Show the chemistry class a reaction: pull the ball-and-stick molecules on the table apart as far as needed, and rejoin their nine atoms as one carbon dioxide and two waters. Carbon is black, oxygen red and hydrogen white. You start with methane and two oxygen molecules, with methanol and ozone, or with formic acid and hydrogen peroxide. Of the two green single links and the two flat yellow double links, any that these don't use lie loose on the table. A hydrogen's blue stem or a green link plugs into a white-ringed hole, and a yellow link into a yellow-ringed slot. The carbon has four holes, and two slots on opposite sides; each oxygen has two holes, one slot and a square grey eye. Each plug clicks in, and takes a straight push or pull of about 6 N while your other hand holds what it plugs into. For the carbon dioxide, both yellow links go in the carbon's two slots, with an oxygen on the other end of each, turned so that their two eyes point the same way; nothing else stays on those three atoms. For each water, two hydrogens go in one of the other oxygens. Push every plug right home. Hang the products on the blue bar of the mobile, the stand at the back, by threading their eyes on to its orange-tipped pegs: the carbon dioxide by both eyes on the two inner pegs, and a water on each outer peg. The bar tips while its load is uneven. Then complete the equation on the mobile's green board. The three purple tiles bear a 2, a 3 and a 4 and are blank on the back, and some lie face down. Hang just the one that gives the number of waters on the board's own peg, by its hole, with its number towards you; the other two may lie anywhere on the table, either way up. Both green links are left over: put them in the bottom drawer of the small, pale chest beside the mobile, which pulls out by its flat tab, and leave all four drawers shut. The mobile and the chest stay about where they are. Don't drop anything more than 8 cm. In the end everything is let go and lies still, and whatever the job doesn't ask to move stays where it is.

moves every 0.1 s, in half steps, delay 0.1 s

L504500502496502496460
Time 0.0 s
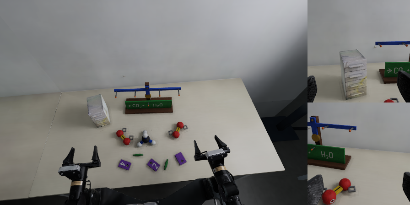C556 R557696325477516596597493524100 L414688314491498600600498509100

L506498504493504489460
L517502511484508479471
L527502516476514470490
L537506521473516464500
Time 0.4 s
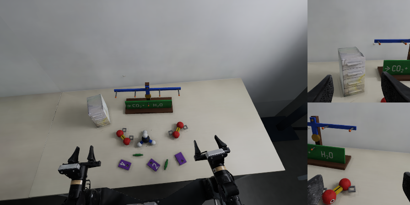C556 R557696325477516596597493524100 L415689315493504600600494507058

L540508521471516462500
L542510521469516462500
L545510519467514461500
L549510520465512463500
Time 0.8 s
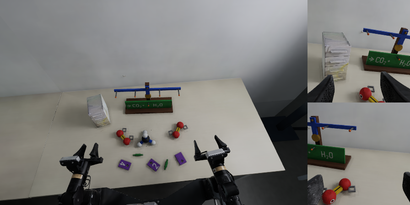C556 R557696325477516596597493524100 L422690318504520598597476501057

L551512520463512463500
L553514520463510465500
L555516518463508465500
L557518516460506467500
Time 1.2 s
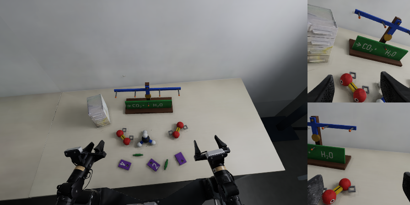C556 R557696325477516596597493524100 L431692321517540590590456502057

L557520516458506471500
L557522514458504475500
L559524513458504477500
L561526511456502477500
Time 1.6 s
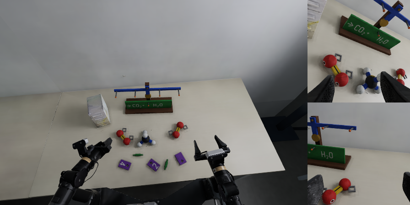C556 R557696325477516596597493524100 L439695323526554580583445511057

L562528509456502479500
L566532505456500479500
L568534503454498478500
L570536499451496480500
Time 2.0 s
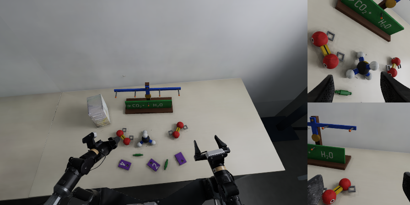C556 R557696325477516596597493524100 L448699324533569565577441524057

L570536497451496482500
L573540494451496486500
L573542490451494488500
L573546486451492490500
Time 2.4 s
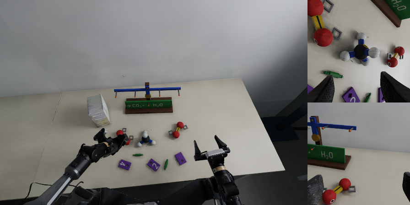C556 R557696325477516596597493524100 L459706325537581545572444542057

L574548482450492492500
L572550475450490494500
L572552471450490498500
L571554467450490500500
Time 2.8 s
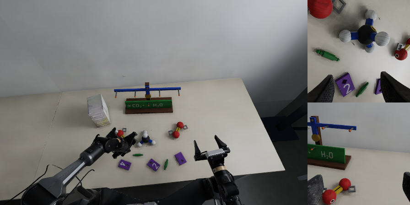C556 R557696325477516596597493524100 L470714323538589525568455558057

L569556465450488502500
L548538472464492501500
L545540467465492505500
L547542465463492507500
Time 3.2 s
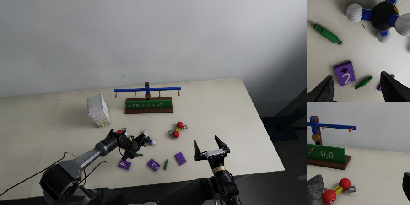C556 R557696325477516596597493524100 L479722319535593506565471571057

L541538467467492506500
L535534467471492506500
L531530468475492506500
L530528470475494506500
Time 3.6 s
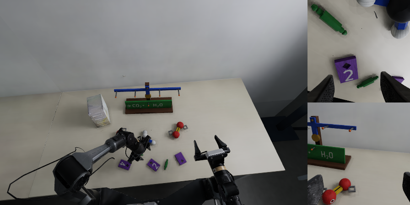C556 R557696325477516596597493524100 L485729315531595492562486577057

L526524472477494506500
L522520474482496505500
L516512479486496503500
L513510481488498503500
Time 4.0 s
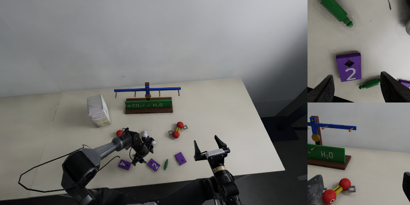C556 R557696325477516596597493524100 L488732313529595486561493579057

L513510481488498503500
L514510479488498503500
L514512479488496503500
L514510479488496503500
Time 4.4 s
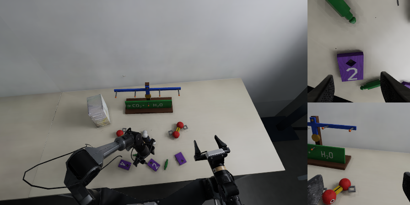C556 R557696325477516596597493524100 L490734312527595483560497580057

L511506483490498503500
L509502487492498501500
L507500488494500500500
L505500488
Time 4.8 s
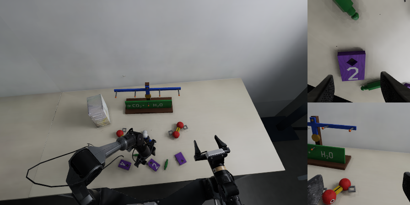C556 R557696325477516596597493524100 L491735311527594481559500581057

L505500488
L503500488
L503500490
L502500494
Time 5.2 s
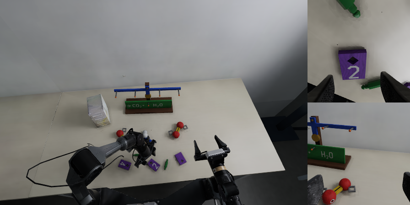C556 R557696325477516596597493524100 L491735310527594479559501581057

hold
hold
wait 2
L506516494
L511530489
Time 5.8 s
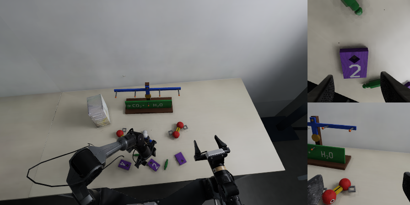C556 R557696325477516596597493524100 L491736309527594478559502581057

L513538489500500500500
L507532492
L504528496
L504524496
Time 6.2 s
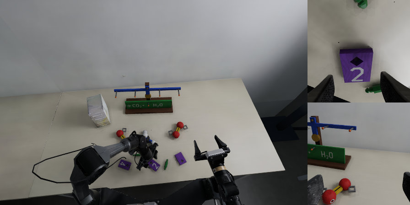C556 R557696325477516596597493524100 L493740307527594477559503581057

L504524496502502500500
L502522496
L500520498
L500520498
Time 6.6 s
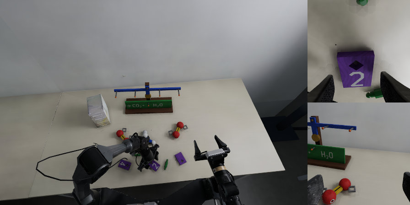C556 R557696325477516596597493524100 L495743306527594477560503580057

L500520498
L500516498
L498512500
L496508502
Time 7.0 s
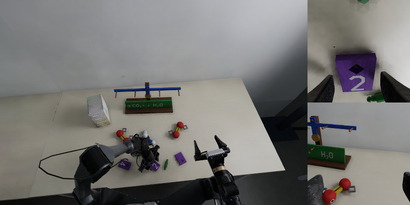C556 R557696325477516596597493524100 L495745306527594477560503580057

L496506502
L494506502
L494506502
L496506502
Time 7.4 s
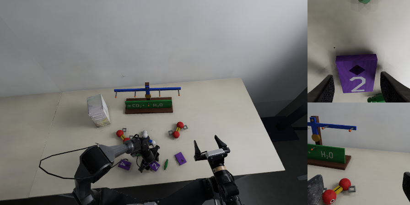C556 R557696325477516596597493524100 L495745306526594477560503580057

hold
hold
L500500500500500502460
L500500500498500502460
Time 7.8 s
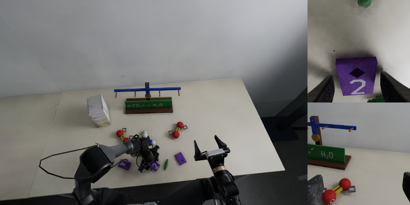C556 R557696325477516596597493524100 L495746306527594478560502580050

L500500500500500500460
L500500500500500500460
L500500500500500500460
L500500500500500500460
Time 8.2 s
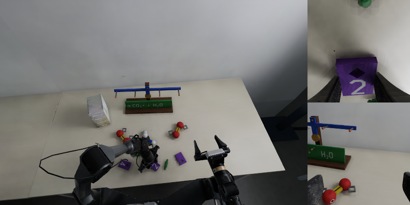C556 R557696325477516596597493524100 L495746306526594478560502580041

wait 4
L500484500
L502470502
L505454518510504499490
L509440537520508498490
L513446563533512494490
L518456578541514493490
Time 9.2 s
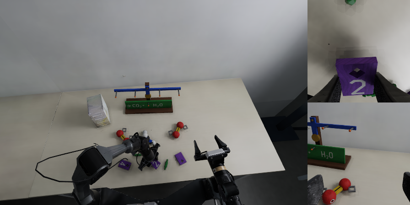C556 R557696325477516596597493524100 L496741309526595482562498578041

L514470559531510494490
L517468567535510493490
L522462578539512493490
L519464566535512493490
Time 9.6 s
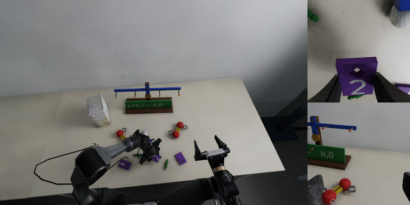C556 R557696325477516596597493524100 L497738317527596495567486573041

L521456570537512493490
L522452576541514491490
L521456566535512491490
L525446572539514491490
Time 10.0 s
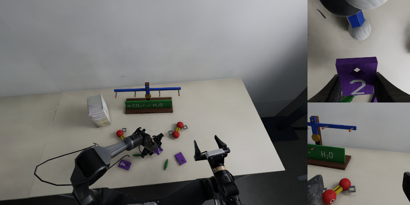C556 R557696325477516596597493524100 L500734327529595509571472564041

L526438578543516491490
L531424587551518490490
L533416589553518490490
L536410585553520488490
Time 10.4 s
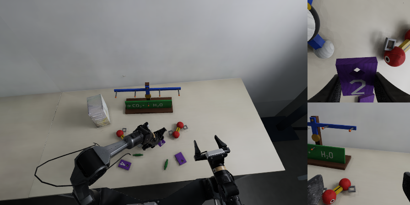C556 R557696325477516596597493524100 L504728337533591525575458551041

L538406581553520488490
L547420572551524486490
L553434564549526486490
L556458560549526486490
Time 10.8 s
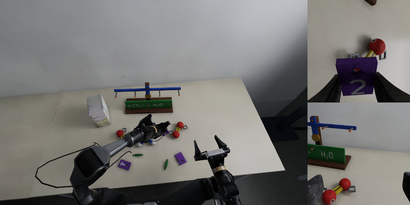C556 R557696325477516596597493524100 L510718348542580542578444529041

L554480558547522486490
L541490563549516490490
L529492568553510494490
L509496571552502502490
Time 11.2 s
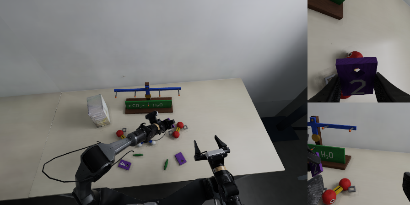C556 R557696325477516596597493524100 L518718357552566554577436504041

L492498572552496508490
L473502570549488516490
L463504567547486520490
L451506560544482525490
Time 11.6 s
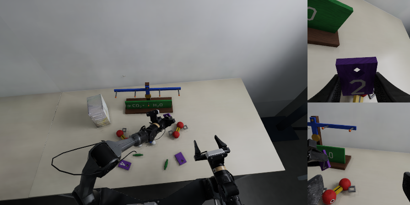C556 R557696325477516596597493524100 L517721368549553569580441489041

L446508556540480529490
L436508549536478533490
L432510545531476535490
L429512537527476536490
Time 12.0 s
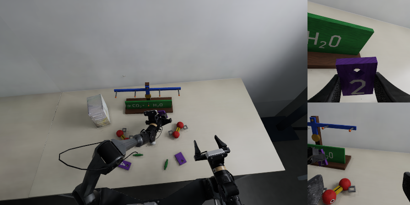C556 R557696325477516596597493524100 L508725377533545583590459487041

L425512532525476538490
L426512524521476540490
L433508517517478535490
L445504512514482529490
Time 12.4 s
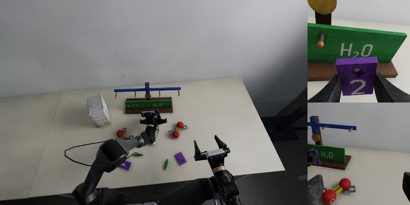C556 R557696325477516596597493524100 L496730382514540591598480494041

L455502513510486523490
L463498513509488519490
L469496514507490517490
L473492512507490513490
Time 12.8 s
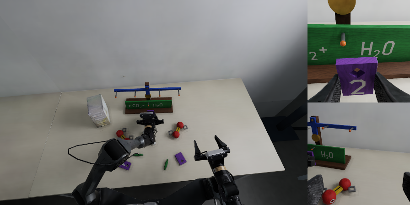C556 R557696325477516596597493524100 L489733383502538592600495500041

L477488514507492509490
L483484519508492507490
L484482523508494505490
L486482525506494502490
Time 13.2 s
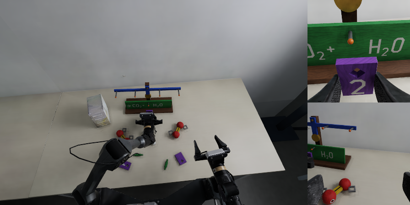C556 R557696325477516596597493524100 L487734385498537593600500502041

L488482521506494500490
L491482515506496500490
L493484512504496498490
L493484510
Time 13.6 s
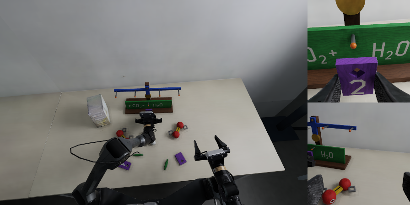C556 R557696325477516596597493524100 L486734386497537593600501503041

L493482510504496498490
L493484508
L495486508
L496488506
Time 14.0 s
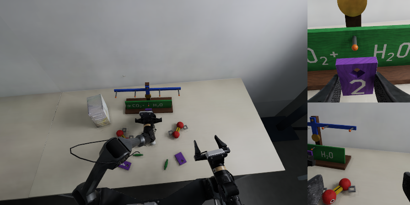C556 R557696325477516596597493524100 L486734387496536593600501504041

L498490504
L498494500
L500494500
L502496500
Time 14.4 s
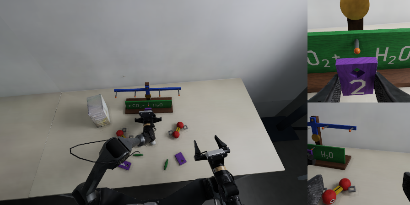C556 R557696325477516596597493524100 L485733388495536593600500505041

L502496500
L502496500
L502496500
L502496500
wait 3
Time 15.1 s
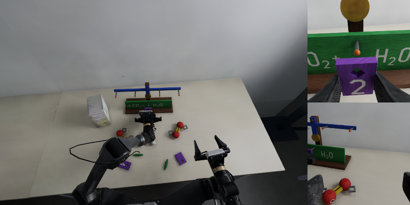C556 R557696325477516596597493524100 L485732388495535593600500505041

hold
L502500500
L504498504500502500490
L503498510
L501500514
L501504516
L501510516
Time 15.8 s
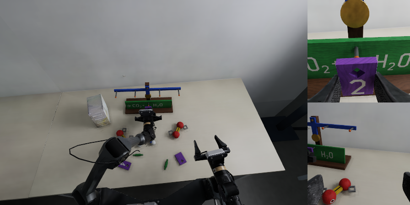C556 R557696325477516596597493524100 L485730389495534594600499505041

L503514516
L503518512496504502490
L501520512494504502490
L501520514494502502490
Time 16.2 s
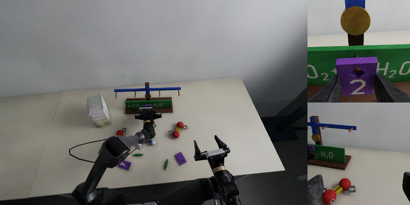C556 R557696325477516596597493524100 L485729392495533594600499505041

L503518514496502504490
L500500500500500500490
L500500500
hold
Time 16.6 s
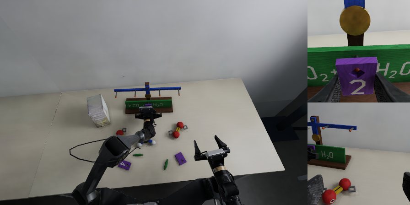C556 R557696325477516596597493524100 L486729393495534594600499505041

hold
L499502492
L499502486
L500504480
L502506478
L504506476
